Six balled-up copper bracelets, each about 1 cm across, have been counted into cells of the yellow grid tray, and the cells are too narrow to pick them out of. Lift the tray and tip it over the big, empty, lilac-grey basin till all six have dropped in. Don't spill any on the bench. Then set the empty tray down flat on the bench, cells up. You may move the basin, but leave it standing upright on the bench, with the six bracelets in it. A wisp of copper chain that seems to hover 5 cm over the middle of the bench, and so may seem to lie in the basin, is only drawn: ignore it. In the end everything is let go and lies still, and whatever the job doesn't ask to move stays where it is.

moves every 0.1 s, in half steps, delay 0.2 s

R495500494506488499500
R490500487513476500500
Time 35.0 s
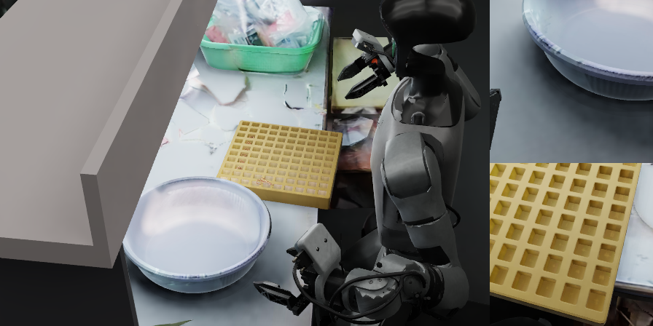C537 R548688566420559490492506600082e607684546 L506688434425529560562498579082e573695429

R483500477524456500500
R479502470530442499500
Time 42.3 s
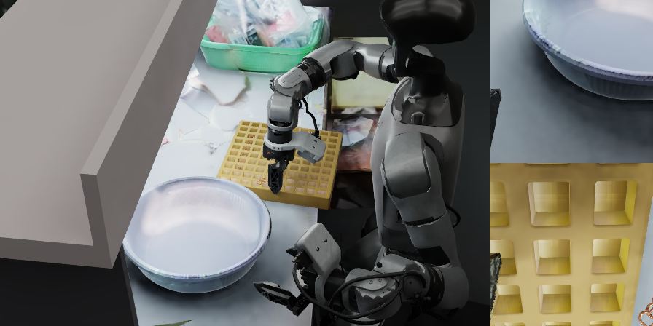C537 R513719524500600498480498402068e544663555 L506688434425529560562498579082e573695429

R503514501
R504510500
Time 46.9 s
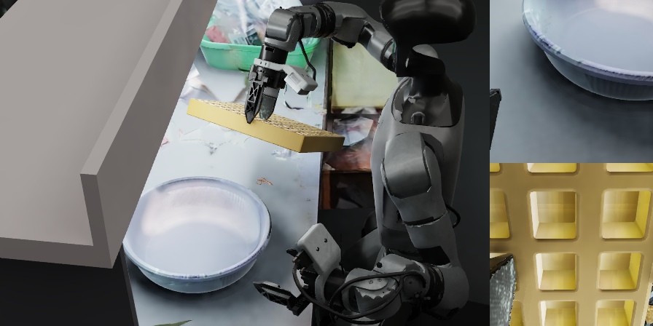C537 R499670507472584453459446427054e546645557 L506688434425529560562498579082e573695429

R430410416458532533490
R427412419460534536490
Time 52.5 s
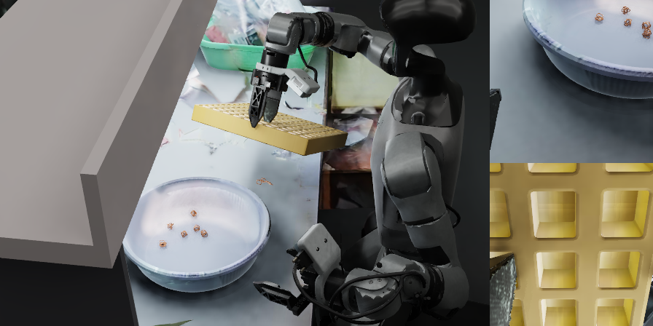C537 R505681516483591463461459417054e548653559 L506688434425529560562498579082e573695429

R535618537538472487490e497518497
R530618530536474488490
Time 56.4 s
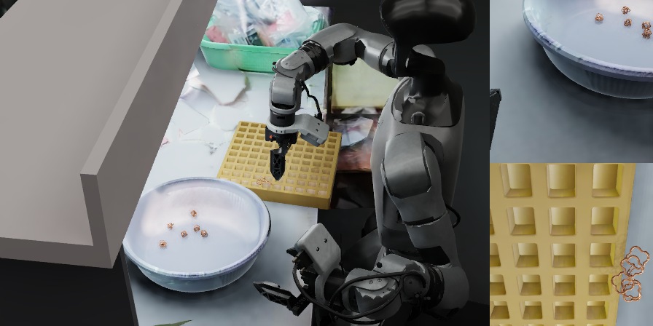C537 R514707524500600501481501402081e544655557 L506688434425529560562498579082e573695429

R523482487496502495500e505468502
R530488488497502493500
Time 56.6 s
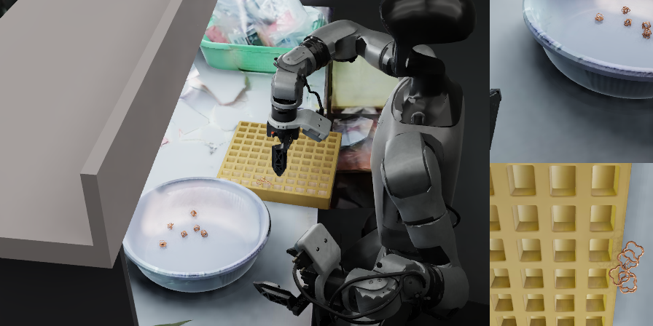C537 R514704523500600501482501402081e545653557 L506688434425529560562498579082e573695429

R533492487496500491500
R530486488497500493500
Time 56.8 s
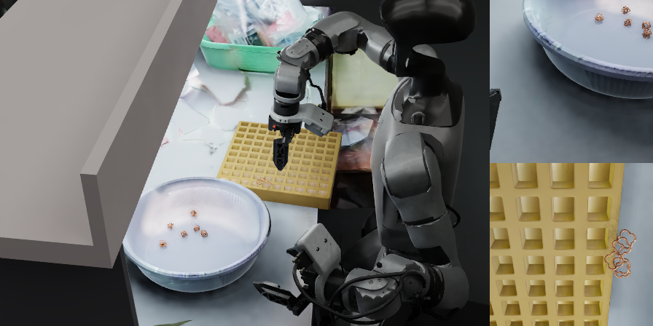C537 R515701523499600501481501402081e545649557 L506688434425529560562498579082e573695429

R528484489497500493500
R521488488496502495500e506474499
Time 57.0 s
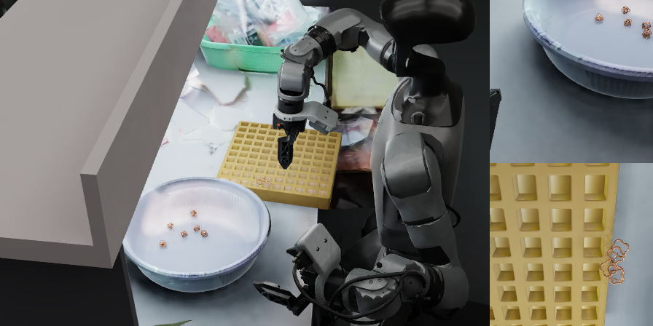C537 R518700522500600501482501402081e546648558 L506688434425529560562498579082e573695429

R515498491496502495500e504480498
R514512496497502493500
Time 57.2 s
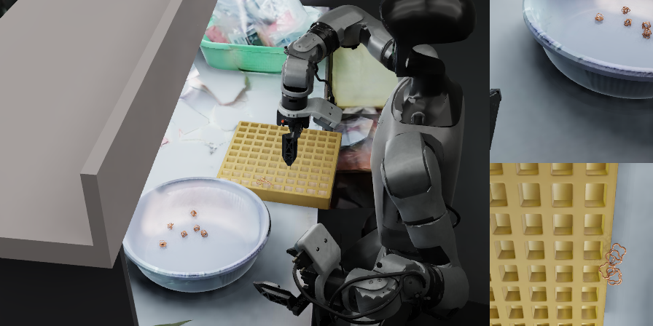C537 R519696522499600501482501402081e547645558 L506688434425529560562498579082e573695429

R514518496496502491500
R509514496495502494500
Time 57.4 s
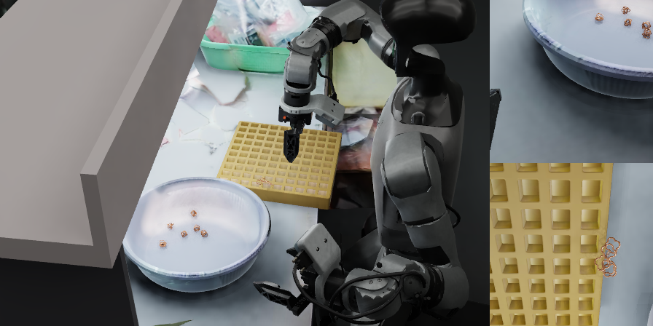C537 R520696521500600501482501402081e547643558 L506688434425529560562498579082e573695429

R507512497495502494500
R507512497497502493500
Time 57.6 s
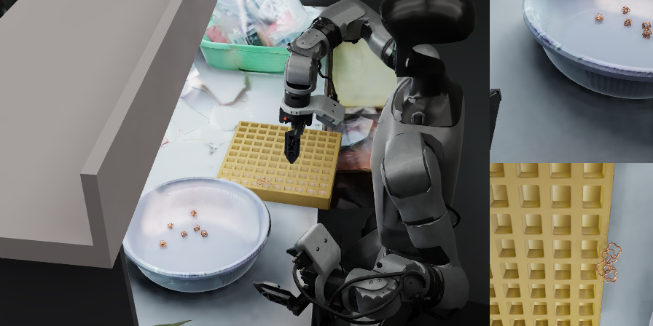C537 R520696521500600501482501402081e547643558 L506688434425529560562498579082e573695429

R507514497497502493500
R507514497497502495500
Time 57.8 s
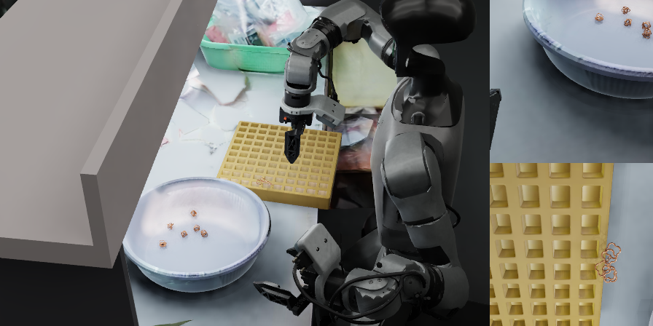C537 R520696521500600501482501402081e547643558 L506688434425529560562498579082e573695429

R507514497497502495500
R507514497497502495500
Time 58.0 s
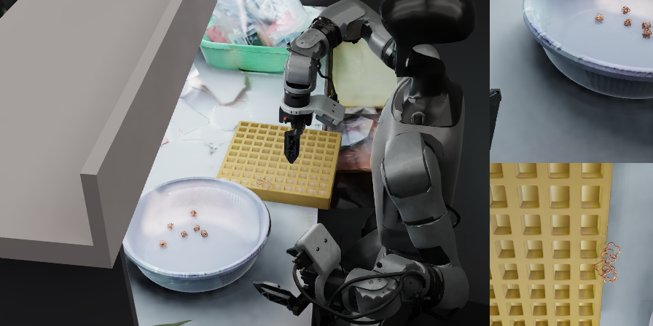C537 R520696521500600501482501402081e547643558 L506688434425529560562498579082e573695429

R507512497497502495500
R507512497497502495500
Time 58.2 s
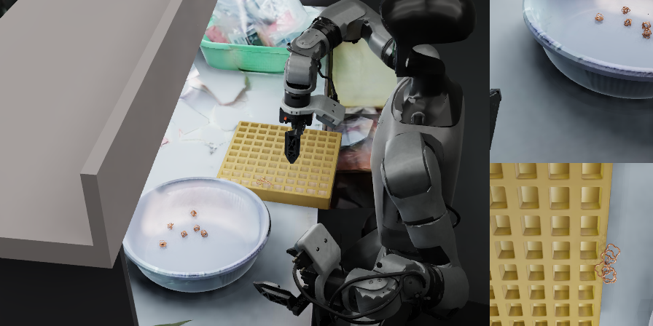C537 R520696521500600501482501402081e547643558 L506688434425529560562498579082e573695429

R507512497497500495500
R507512497496500495500
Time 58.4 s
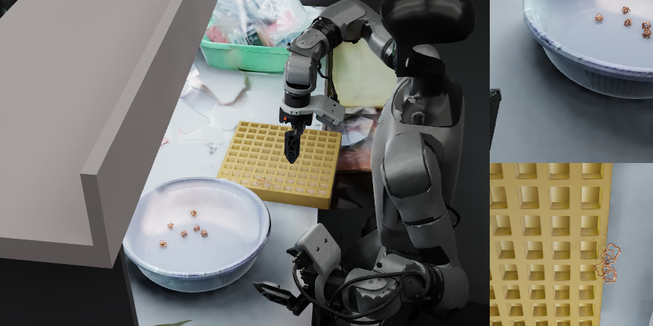C537 R520696521500600501482501402081e547643558 L506688434425529560562498579082e573695429

R507512497496500495500
R505512497497502495500
R505514497497502495500
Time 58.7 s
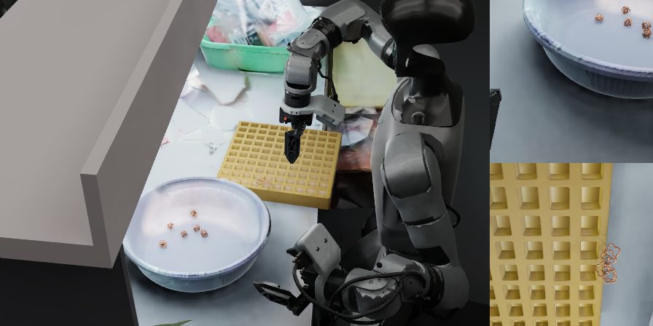C537 R520696521500600501482501402081e547643558 L506688434425529560562498579082e573695429

R505514497497502495500
R507512497497502495500
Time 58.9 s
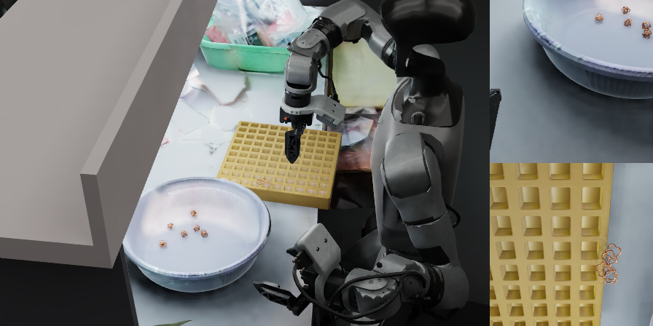C537 R520696521500600501482501402081e547643558 L506688434425529560562498579082e573695429

R505512497497502495500
R507512497497500495500
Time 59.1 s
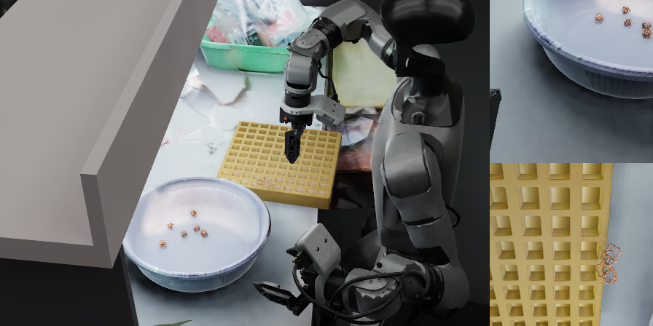C537 R520696521500600501482501402081e547643558 L506688434425529560562498579082e573695429

R507512497496500495500
R506514495496502495500
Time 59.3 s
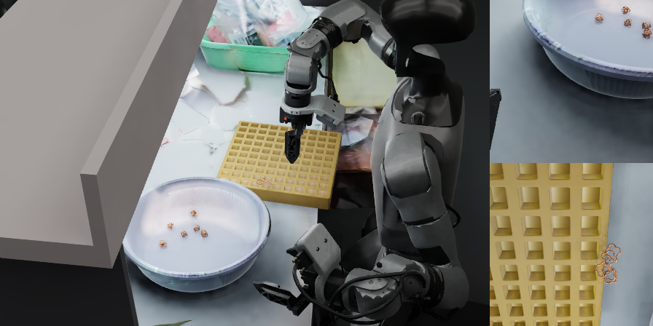C537 R520696521500600501482501402081e547643558 L506688434425529560562498579082e573695429

done
